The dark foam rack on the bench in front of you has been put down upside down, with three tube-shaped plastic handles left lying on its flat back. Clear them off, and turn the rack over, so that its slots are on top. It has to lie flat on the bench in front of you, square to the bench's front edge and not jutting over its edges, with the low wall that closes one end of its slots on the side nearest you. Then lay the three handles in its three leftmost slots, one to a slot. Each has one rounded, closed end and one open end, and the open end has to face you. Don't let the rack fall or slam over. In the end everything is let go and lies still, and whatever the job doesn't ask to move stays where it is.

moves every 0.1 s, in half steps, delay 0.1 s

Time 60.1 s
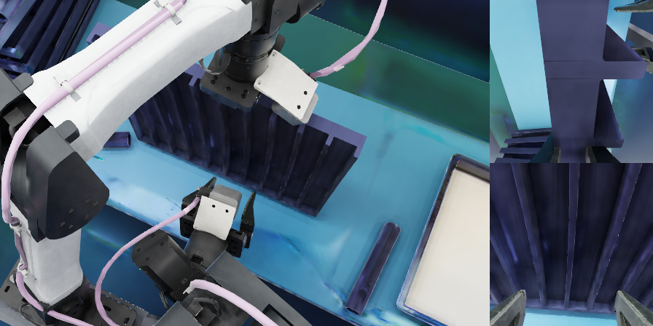C571 R494697309535525590593499464063 L498652327490599504457500410012

R495498502512510488500
R494498501511510491500
R491498500511510491500
R489498500509510491500
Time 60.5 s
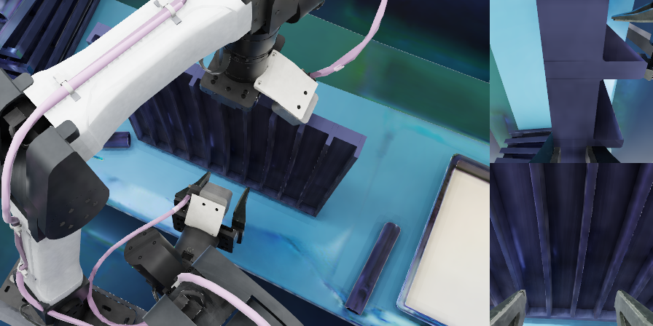C571 R492697311538519590592498461063 L498652327490599504457500410012

R493500499508508492500
R500502496505506491500
R505502491503506492500
R507504490503506492500
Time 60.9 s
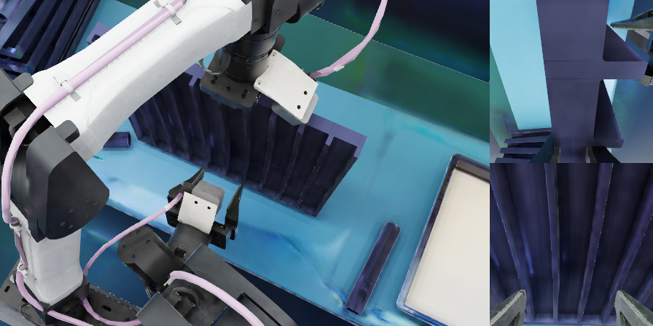C571 R491697312539517590592498460063 L498652327490599504457500410012

R505504491502506495500
R505504491502504495500
R503504492500504496500
R502502495
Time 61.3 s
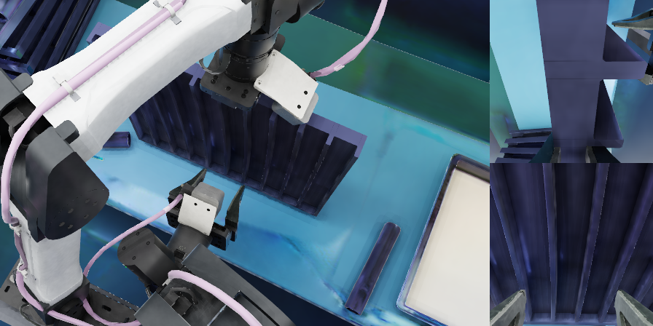C571 R491697311541515590591497459063 L498652327490599505457500410012

hold
hold
hold
hold
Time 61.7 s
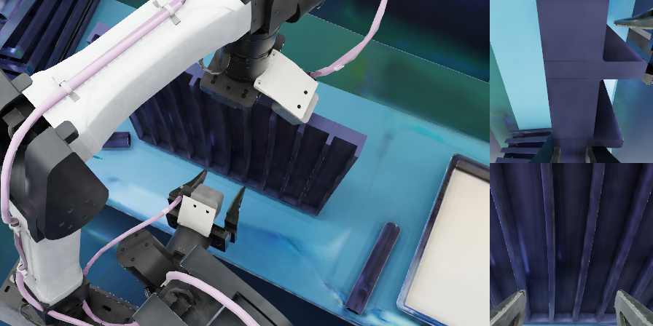C571 R491697311542515590591496458063 L498652327490599505457500410012

hold
hold
hold
hold
